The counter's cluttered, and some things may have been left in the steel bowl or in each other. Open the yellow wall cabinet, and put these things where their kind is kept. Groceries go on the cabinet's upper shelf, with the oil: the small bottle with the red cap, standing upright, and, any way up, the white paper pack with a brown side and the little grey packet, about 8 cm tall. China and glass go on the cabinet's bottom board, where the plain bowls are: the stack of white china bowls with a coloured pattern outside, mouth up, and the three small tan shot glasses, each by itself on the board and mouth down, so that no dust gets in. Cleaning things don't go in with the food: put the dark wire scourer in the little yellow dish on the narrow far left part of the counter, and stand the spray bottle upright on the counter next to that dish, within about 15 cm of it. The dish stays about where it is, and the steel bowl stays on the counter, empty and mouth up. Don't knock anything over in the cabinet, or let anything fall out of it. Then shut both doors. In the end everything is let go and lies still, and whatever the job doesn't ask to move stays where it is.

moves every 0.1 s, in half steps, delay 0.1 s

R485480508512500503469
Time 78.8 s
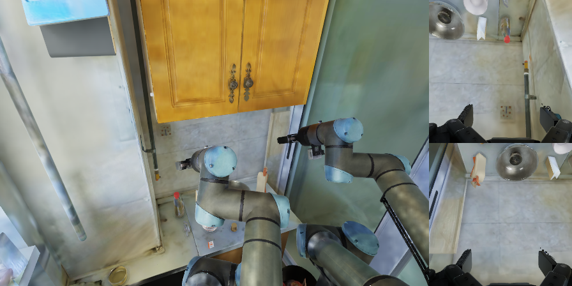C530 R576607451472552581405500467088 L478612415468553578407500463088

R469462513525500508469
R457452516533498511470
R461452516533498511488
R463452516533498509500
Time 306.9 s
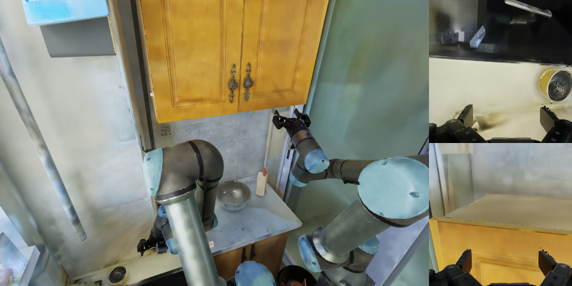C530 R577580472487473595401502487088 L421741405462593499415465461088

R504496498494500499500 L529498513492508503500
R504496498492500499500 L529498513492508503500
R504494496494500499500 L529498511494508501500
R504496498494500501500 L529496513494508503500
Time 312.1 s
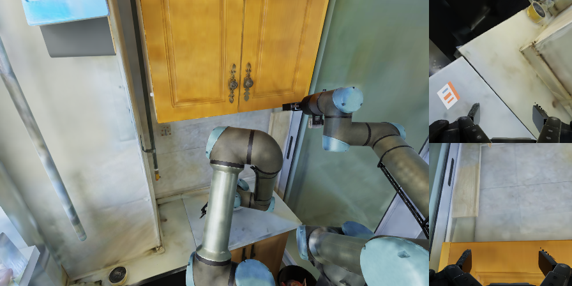C530 R583576468483539590402500482088 L484739448435575487429446545072

R506498497492500499500 L524498518492508505500
R504498498 L524498518492508503500
L524498518494508503500
L526498520494508503500
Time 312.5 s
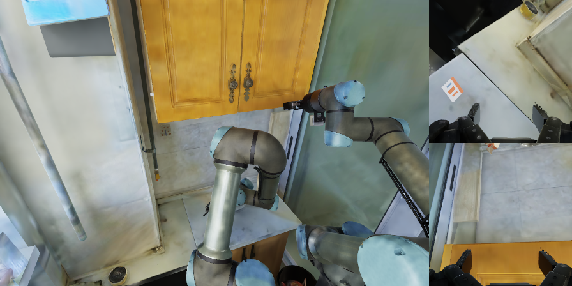C530 R584576468484543589402500482088 L489738451433573488433446551072

L526500520494508503500
L526500518492510503500
L526500518492508505500
L526498518492508505500
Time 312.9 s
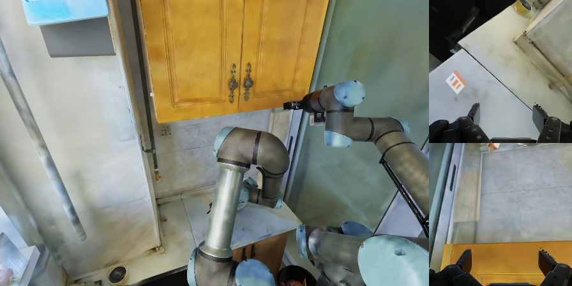C530 R584576468484544589402500482088 L494738455431571488436447556072

L526498518494508505500
L524498518494508503500
L526498518494508503500
L526498520492508503500
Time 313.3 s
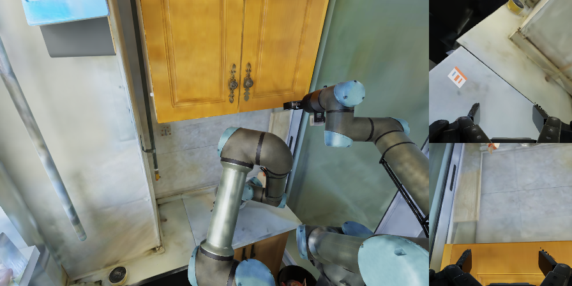C530 R584576468484543589402500482088 L499738458428569489441448561072

L526500518492510505500
L524500518492508505500
L526498518494508505500
L526498520494508503500
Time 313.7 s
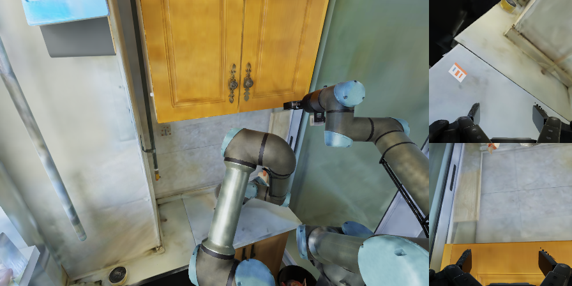C530 R584576468484543589402500482088 L504738462426567490445449566072

L526498518494510503500
L524500518492508503500
L526498518492508505500
L526498518494508505500
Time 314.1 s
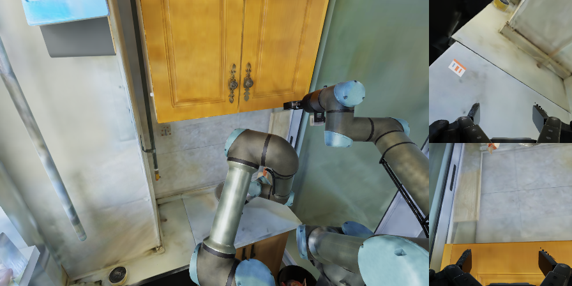C530 R584576468484543589402500482088 L508737465424565492450451571072

L526498518494508505500
L526500518494508503500
L526500518492508503500
L526498518492510503500
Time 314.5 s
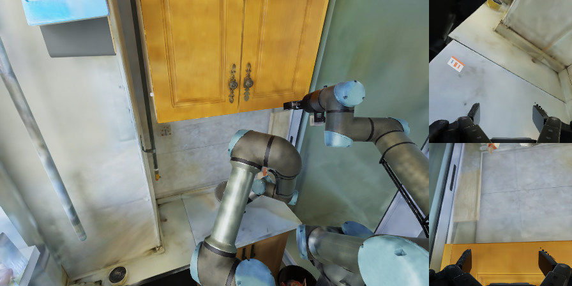C530 R584576468484543589402500482088 L513737469422563493455452575072

L526498518492508505500
L526498518494508505500
L526500518494508505500
L526498518494510503500
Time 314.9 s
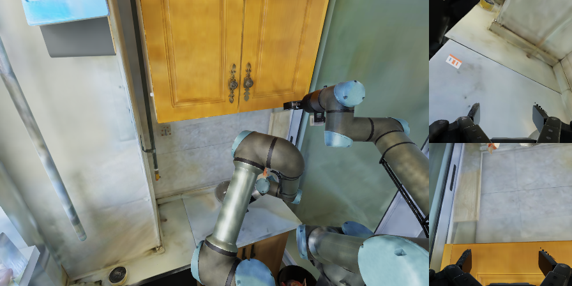C530 R584576468484543589402500482088 L518737472421561495460454580072

L528498517494510503500
L528498515494508503500
L526500518492508505500
L526500518492508505500
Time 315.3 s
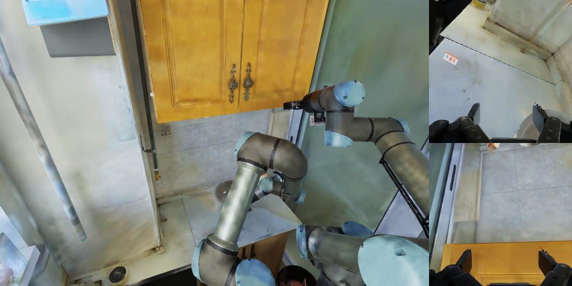C530 R584576468484543589402500482088 L523737475419559497466457583072

L526500518494508505500
L528498515494508503500
L526498516494510503500
L528498515494510505500
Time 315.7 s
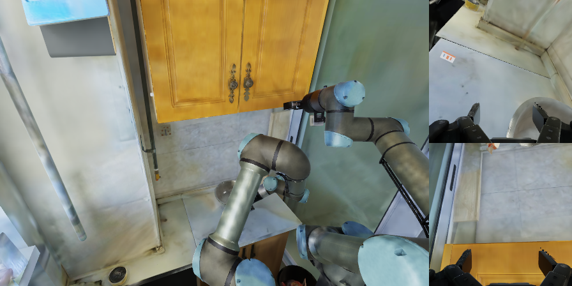C530 R584576468484543589402500482088 L528736479418557499471459586072

L528498515494510505500
L528498515494510505500
L528498515492510503500
L528500515494508503500
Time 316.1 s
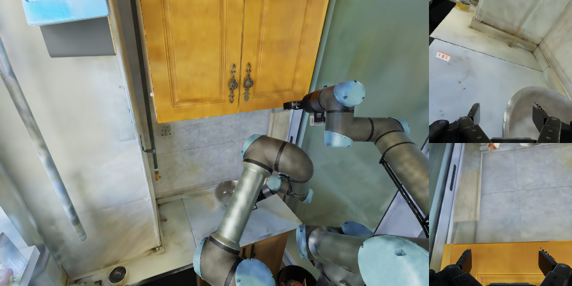C530 R584576468484543589402500482088 L533736481417555503478461589072

L528500515494508503500
L525498514494510505500
L527498513494510505500
L527498513494510503500
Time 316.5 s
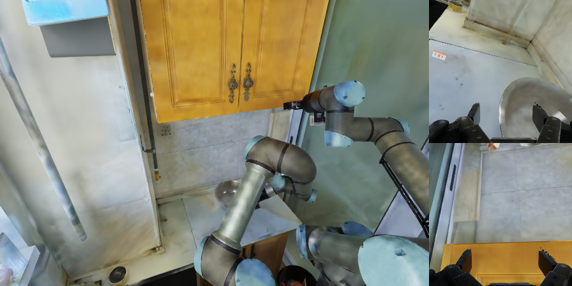C530 R584576468484543589402500482088 L538736484416553506484464592072

L529498513494510503500
L527496513494510503500
L529498513494510505500
L527498513494510505500
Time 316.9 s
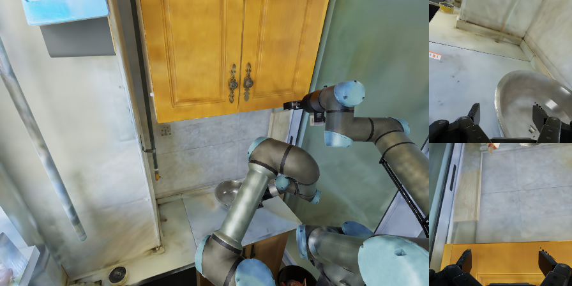C530 R584576468484543589402500482088 L544735487415552509490467594072

L525498512494510503500
L525498512496510502500
L527498513496510502500
L530498515496510502500
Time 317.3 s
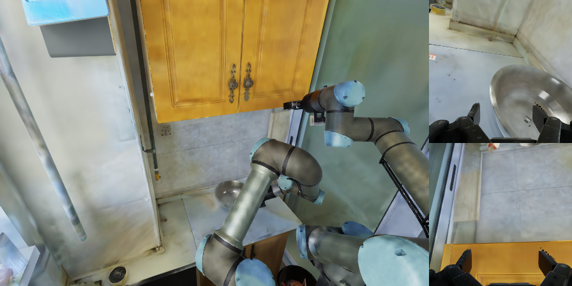C530 R584576468484543589402500482088 L549735489415551513497470595072

L529496513494510503500
L529496513494510503500
L529496513494512505500
L527498513494512505500
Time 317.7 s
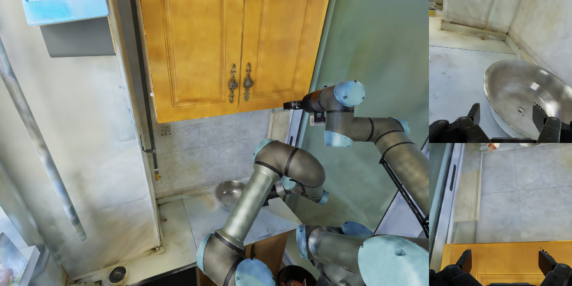C530 R584576468484543589402500482088 L554734492415550517503472596072

L523498510496508502500
L523498510496508502500
L523498510496510502500
L529498513494512503500
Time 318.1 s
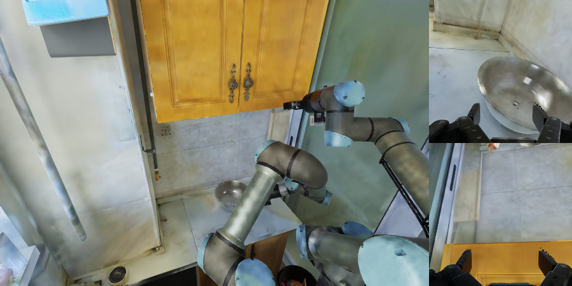C530 R584576468484543589402500482088 L559734494415549521510475596072

L529498513494510503500
L530498515494510503500
L527498513494512503500
L529498513496512502500
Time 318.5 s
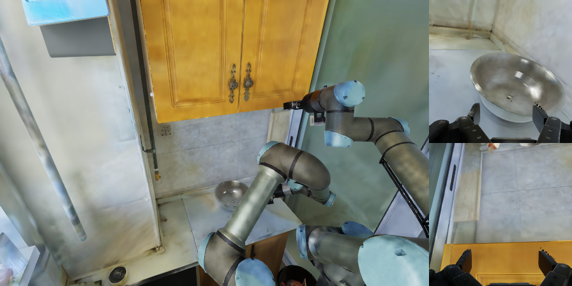C530 R584576468484543589402500482088 L564734496416548525517478596072

L521498510496508502500
L521498512496508502500
L521498514494508503500
L528498515496512502500
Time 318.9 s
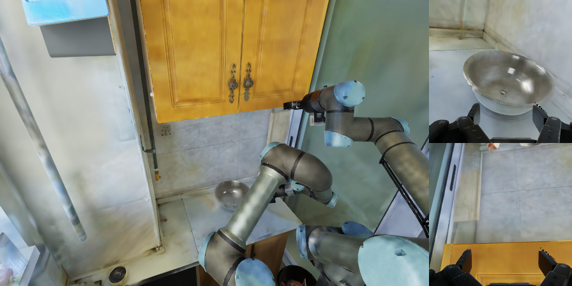C530 R584576468484543589402500482088 L569733499417548529523481596072

L528498515496512504500
L528498515496512504500
L528498517494510505500
L528498517494510503500
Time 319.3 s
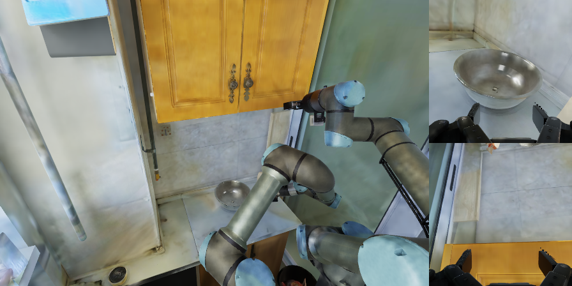C530 R584576468484543589402500482088 L574733502419547534530484594072

L519498512496508502500
L517500514496508502500
L518498518496508502500
L522500524494510503500
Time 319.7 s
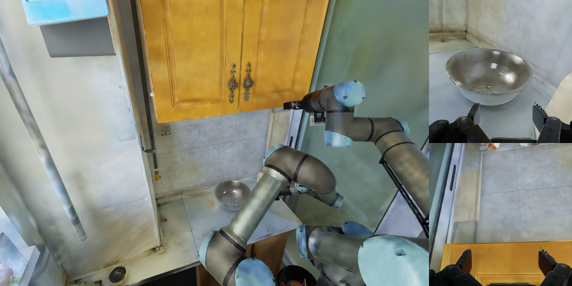C530 R584576468484543589402500482088 L578732505420547537535487593072

L522498524494510503500
L522500524494512505500
L522498524494512505500
L522498522494512505500
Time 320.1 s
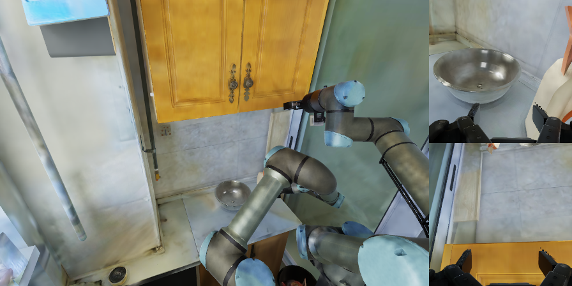C530 R584576468484543589402500482088 L582732509421546541542491590072

L518498518496508502500
L516500521496508502500
L512502523494508503500
L513502527494510505500
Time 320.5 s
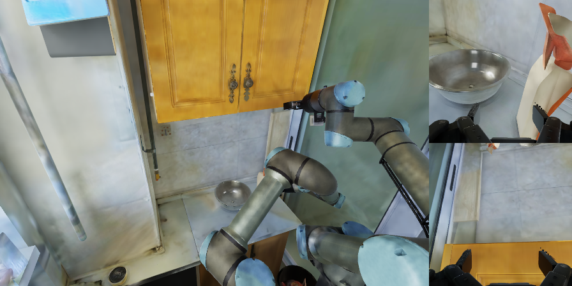C530 R584576468484543589402500482088 L586732513423546544547494588072

L509502525494508505500
L508502523496508504500
L506502520496506502500
L506500518496506502500
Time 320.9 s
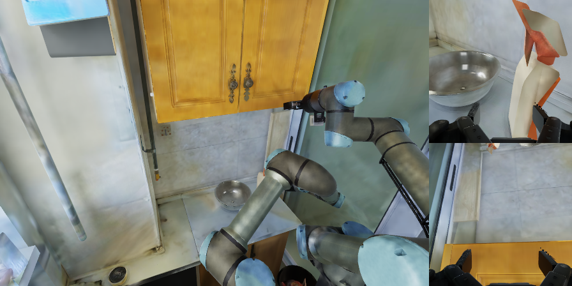C530 R584576468484543589402500482088 L588732517425546547552498585072

L506500516496506502500
L504500516496506502500
L503502512
L499504510496504502500
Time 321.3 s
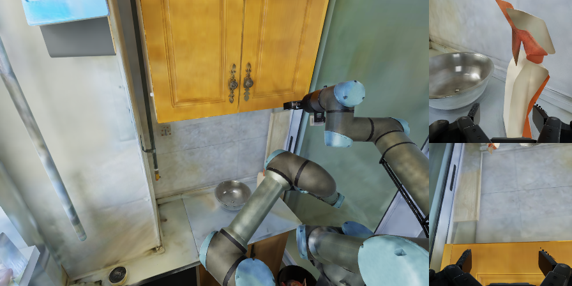C530 R584576468484543589402500482088 L589732520426546549555500583072

L497506508
L495508509
L495508507498502502500
L497506506
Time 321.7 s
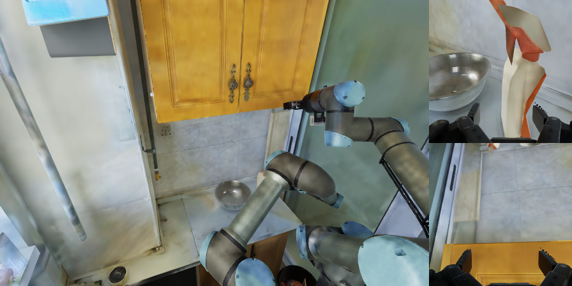C530 R584576468484543589402500482088 L589733521426546550557502582072

L495506507
L494506505498502500500
L495504507
L496504504
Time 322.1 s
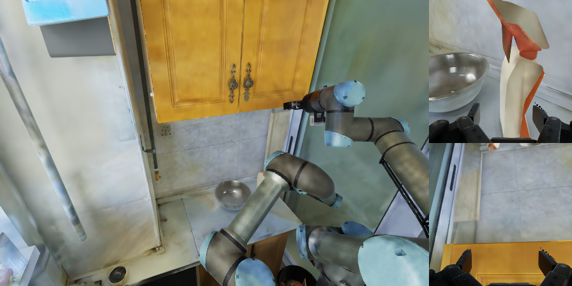C530 R584576468484543589402500482088 L589734522427546551558503581072

L496502504498500502500
L496504504
L496504504
L496504504500502500500
